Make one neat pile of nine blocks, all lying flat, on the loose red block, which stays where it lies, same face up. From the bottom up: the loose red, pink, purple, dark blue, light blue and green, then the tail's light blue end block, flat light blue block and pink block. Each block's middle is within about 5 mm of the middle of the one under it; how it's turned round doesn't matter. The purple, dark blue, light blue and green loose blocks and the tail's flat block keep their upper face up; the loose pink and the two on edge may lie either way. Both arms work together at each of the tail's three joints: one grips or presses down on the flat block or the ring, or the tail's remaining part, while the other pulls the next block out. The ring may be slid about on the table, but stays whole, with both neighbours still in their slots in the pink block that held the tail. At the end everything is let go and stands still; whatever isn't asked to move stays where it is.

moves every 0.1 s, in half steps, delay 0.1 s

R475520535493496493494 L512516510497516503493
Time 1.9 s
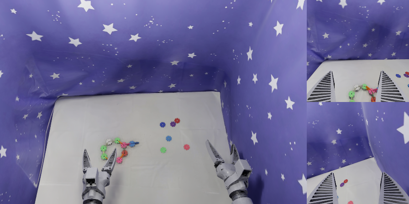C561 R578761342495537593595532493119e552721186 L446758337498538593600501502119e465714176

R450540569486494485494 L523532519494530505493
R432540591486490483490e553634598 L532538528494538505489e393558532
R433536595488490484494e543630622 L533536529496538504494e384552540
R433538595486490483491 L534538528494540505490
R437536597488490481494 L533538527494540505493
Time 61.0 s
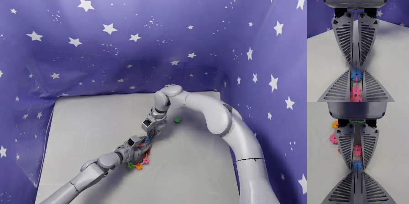C561 R501811370481597482430499571018e571688332 L498815366555564554570500428031e397721266

R503512500
R504510502
R504506502
R504504502
R506502500
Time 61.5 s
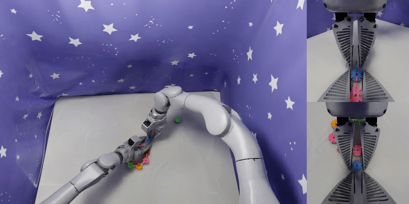C561 R500813370481597482430499571018e570690332 L498815366555564554570500428031e397721266

R506502500
hold
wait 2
R501500501499500499495
R501500501499500499495
R499500496499500501493
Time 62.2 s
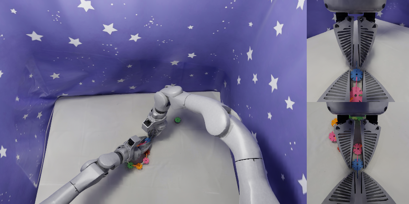C561 R501813370482597482430500571015e570690332 L498815366555564554570500428031e397721266

R499500496499500501495
R499498501500500500495
R498498504500500500495
hold
hold
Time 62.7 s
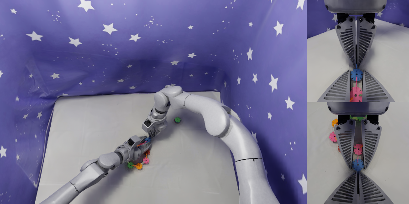C561 R501813370482597482430500571001e570691332 L498815366555564554570500428031e397721266

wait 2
R503500503500502500506
R508500509
R512498513
R514498515
R516492518
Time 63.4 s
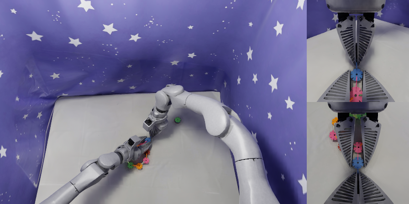C561 R503813371481597482430500572001e570691332 L498815366555564554570500428031e397721266

R519488520
R514492512
R506498503
hold
hold
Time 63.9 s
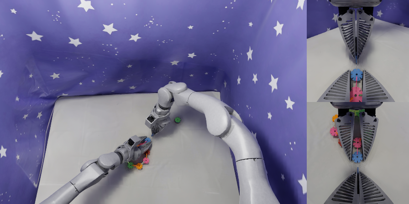C561 R505812374481597482431500572001e572691332 L498815366555564554570500428031e397721266

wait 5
R512498510514512500500
R518498510516514499500
R540494517523524498500
R542496524533534500500
R553492522535540500500
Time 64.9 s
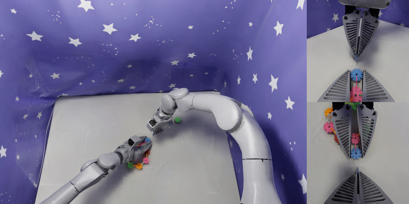C561 R508812376479598498440489579001e578680332 L498815366555564554570500428031e397721266

R556492522535540497500
R559496522535540497500
R552500517534536498500
R542500513531534498500
R528512501517520498500
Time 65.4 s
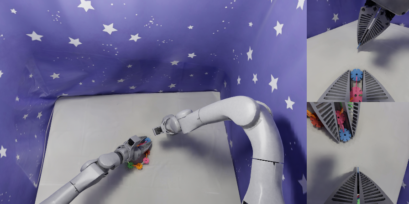C561 R519810383484592535468461587001e585670331 L498815366555564554570500428031e397721266

R519522491503506497500
R510516493
R509508497
R507506499499502499535 L500500500500500500514
R507506499499502499535 L500500500500500500513
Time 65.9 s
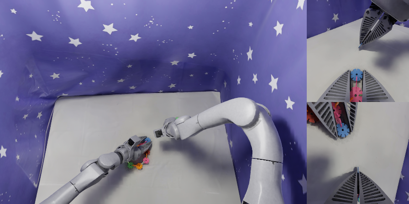C561 R521812383486590540473457586007e586673331 L498815366555564554570500428033e397721266

R507506496499500499521 L500500500500500500508
R506504495
R503502497
hold
hold
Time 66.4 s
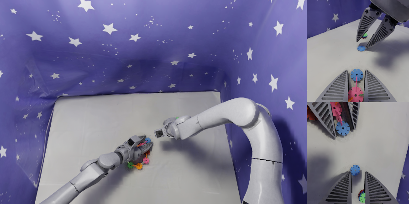C561 R522813383487591540473458587034e586673331 L498815366555564554570500428043e396721266

R502490496 L493490493503500497500
R503480492 L486480488503502494500
R500486500480502494500 L485476484504504493500
R497498508458502487500 L485476484506504495500
R481498523455500487500 L488478484506502495500
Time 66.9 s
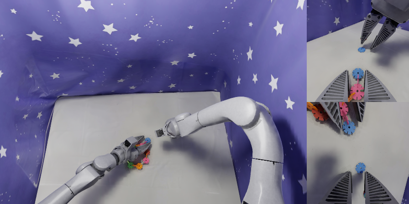C561 R525813379492595529472470591034e584672331 L495812364557561555569500428043e394717263

R478502523457498489500 L491480484503502494500
R480508513468498492500 L495486486502502496500
R486510508480498494500 L496488490
R493508501492498497500 L500492494e500504486
R496506501 L501494499e502508487
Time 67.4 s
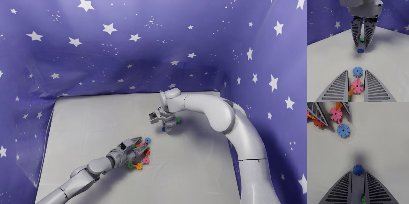C561 R522813383500600500471500596034e571680333 L492808362559558556568501427043e392712261

L506504492
L504502496
hold
hold
hold
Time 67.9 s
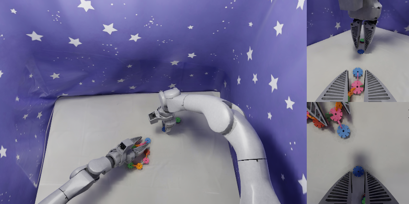C561 R522814382500600500471500596034e570681333 L492808362559558556568500427043e392713259

hold
R499506501 L501506499501504499495
R496512501 L503512497501508499495
R494518500 L499514501501504499495
R496518498 L498510507501500499495
R497514497 L498506504500500500495
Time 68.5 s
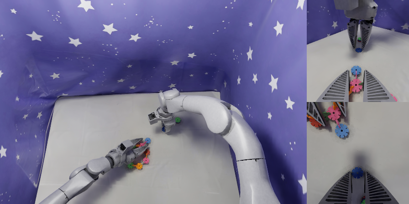C561 R521816383500600500470500596034e570683333 L493810361562557554566500425036e393714260

R497510500 L498500504500500500495
R499506501 L499500501500500500495e503508492
R499506501 L499500501500500500495e502510490
L499504499500500500495
L497504500500500500495
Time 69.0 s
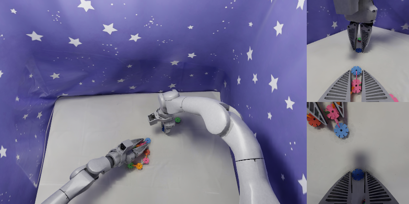C561 R521818383500600500470500596034e569685332 L493810361562557554565500424027e393716259

R500500500500500500495 L499500501500500500495
R500498500500500500495 L500498503500500500495
R499500499500500500495 L500498503500500500495
R499500499500500500495 L501498501500500500495
R500498500500500500495
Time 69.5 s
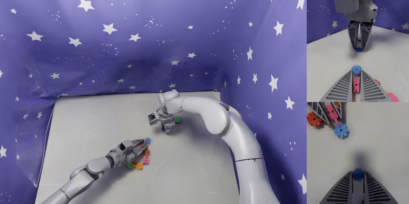C561 R521818383500600500470500596029e569685332 L493811361562557554565500424017e393716259

R500500500500500500495
R500500500500500500509
hold
R500500500
R500486500
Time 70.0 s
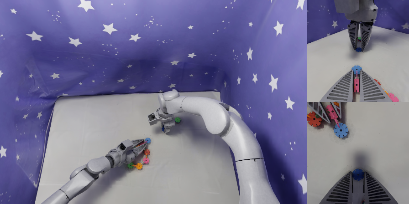C561 R521818383500600500470500596029e569684332 L493811361562557554565500424015e393716259

R500472500
R501464504
R504464504
R525470518
R544474533
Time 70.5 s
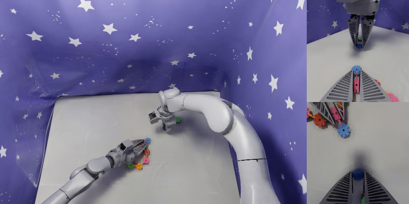C561 R522813383500600500470500595029e571680333 L493811361562557554565500424015e393716259

R562480546
R565482549
R564484547
R562488543
R540502525
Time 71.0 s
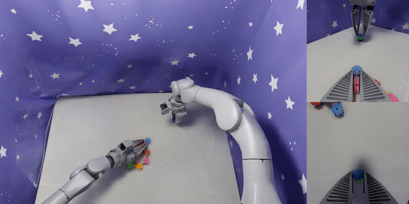C561 R537808393500600500470500595029e578680333 L493811361562557554565500424015e393716259

R517514509
R504512499 Le503506492
R503506497 Le503506492
L503502494
hold
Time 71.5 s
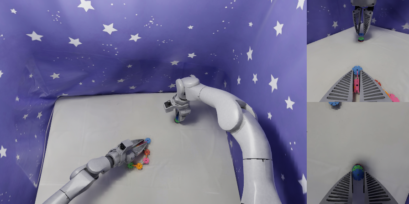C561 R541810396500600500470500596029e579682332 L493811362562557554566500424015e393717258

hold
hold
hold
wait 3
R497506500
R494512500
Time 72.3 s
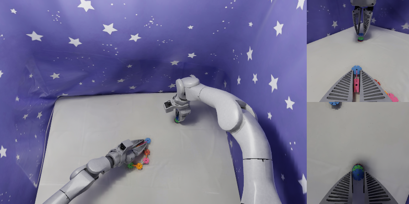C561 R541810395500600500470500596029e579682332 L493811361562557554565500424015e393717258

R496512498
R496510498
R494508500
R492510500
R492508500
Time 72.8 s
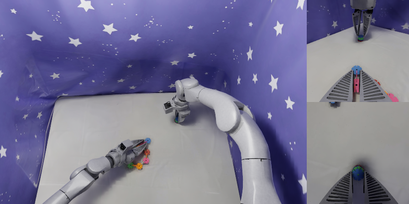C561 R540813395500600500471500596029e579684332 L493811361562557554565500424015e393717258

R494506500
R496506501
R496504501
R496502501
R494500503
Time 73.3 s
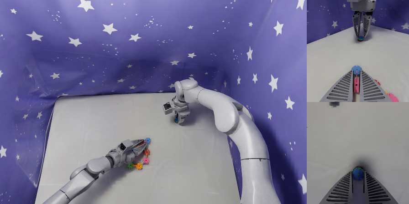C561 R540814395500600500471500596029e578686332 L493811361562557554565500424015e393717258

R494500503
R494500503
R497498503
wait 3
R497498500500500500514 L500500500500500500495
R497500500500500500506 L499500501500500500495
L500500500500500500495
L499502501500500500495
L499502501500498500495
hold
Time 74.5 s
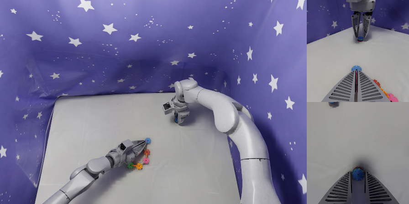C561 R540814395500600500470500596035e578686332 L493811361562557553565500424002e393717258

hold
hold
hold
R497488497
R496476496500498500500
R464476476500490503500
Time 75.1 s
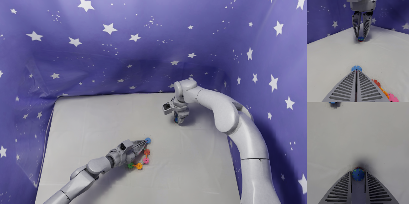C561 R539813394500600500470501595035e577685332 L493811361562557554566500425001e393717258

R432482457498482504500
R415486445498478504500
R415488445500476503500
R417488444500476503500
R417488444500476503500
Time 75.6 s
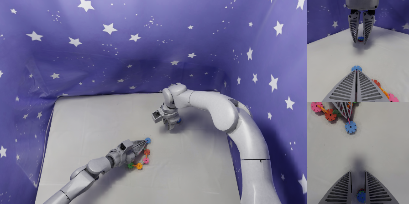C561 R522810382497600498455501589035e573678333 L493811361562557554566500425001e393717258

R417490444500478503500
R417490444499478501500
R421492445499476501500
R424494445499476501500
R452502463499484501500
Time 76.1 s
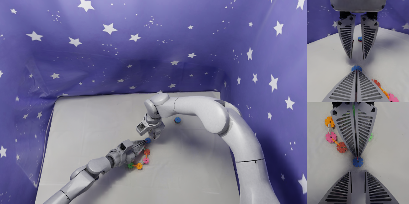C561 R501808369495600496438500579035e564675332 L493811362562557554566500425001e393717258

R479510481500494500500
R497510494
R500506497
hold
hold
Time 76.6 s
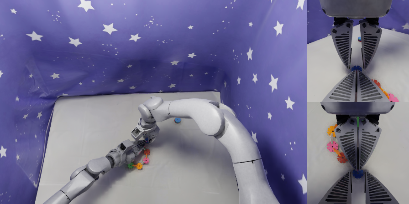C561 R496809365495600496434500575035e561676332 L493811361562557554566500425001e393717258

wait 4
R501510501
R501516501
R501516501
R503514503
R503512503
R504510502
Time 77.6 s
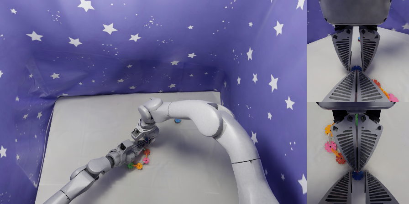C561 R496812365495600496435500576035e560679332 L493811361562557554566500425001e393717258

R503510500e510518502
R501512501e510522502
R502510496
R503504500
hold
